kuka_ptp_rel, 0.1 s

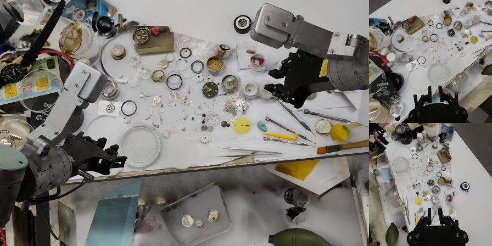R joints 9 58 -25 -120 37 50 26, 380 -172 117, 39 51 -77, 80 -61 0, 17. L joints -42 55 56 -117 -78 68 14, 383 122 95, 28 -34 -90, -76 -66 1, 17. Camera 136 -56 844, 30 5 -95, -32 -94 -15

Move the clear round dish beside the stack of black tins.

R: PTP_REL {A1 2.99, A2 0.29, A3 -3.25, A4 0.63, A5 -2.58, A6 -0.53, A7 3.72}
R: GRIP(16.0)
L: PTP_REL {A1 -6.53, A2 -1.26, A3 7.22, A4 1.02, A5 -1.18, A6 -0.16, A7 -0.95}
L: GRIP(15.9)
